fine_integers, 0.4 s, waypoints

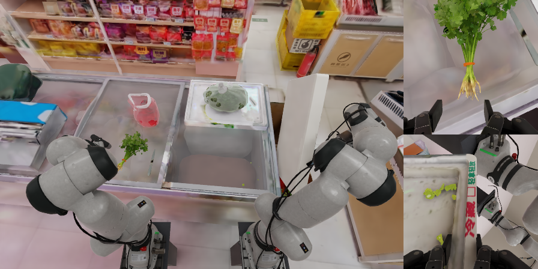R 297 -519 323, -33 81 -49, -70 14 70, 37. L 385 550 169, 23 -13 -97, -50 -87 0, 61. Camera -151 -2 1255, 55 1 -83, 0 -100 -1
29653,-51945,32299,-12786,22773,15160,3653,38456,55012,16880,29480,-7910,3933,6148

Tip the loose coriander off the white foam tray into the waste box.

29083,-46666,34466,-13437,24343,13948,0,38445,54992,16869,29470,-7909,3926,6156
